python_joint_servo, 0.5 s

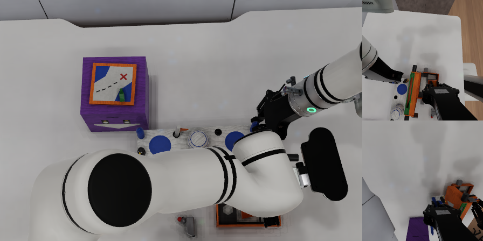R joints 67 104 -113 -22 83 67 98, 423 -84 77, 1 42 -91, -100 3 0, 13. L joints -100 -108 -8 -58 -106 43 189, 278 -80 80, 2 -16 -99, -100 -8 -1, 17. Camera 162 78 931, 31 -2 -95, -8 -100 0
right.servo_j([1.171, 1.822, -1.975, -0.375, 1.454, 1.171, 1.716])
right.gripper.move(0.013)
left.servo_j([-1.744, -1.893, -0.135, -1.019, -1.850, 0.759, 3.296])
left.gripper.move(0.017)

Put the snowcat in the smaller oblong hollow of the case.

right.gripper.move(0.000)
left.servo_j([-1.704, -1.992, -0.147, -0.884, -1.863, 0.768, 3.463])
left.gripper.move(0.000)
